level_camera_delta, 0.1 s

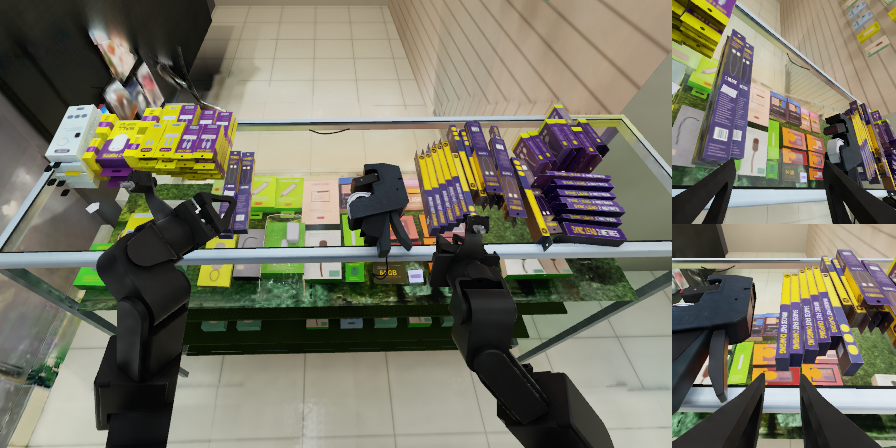R 208 502 330, -1 37 93, 100 0 1, 27. L -199 446 351, 36 43 83, 76 -65 0, 66. Base. Camera 567, 1 81 59, 100 -1 0

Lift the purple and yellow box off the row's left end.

R505499508504504500501 L500500500500500500499 B500500500
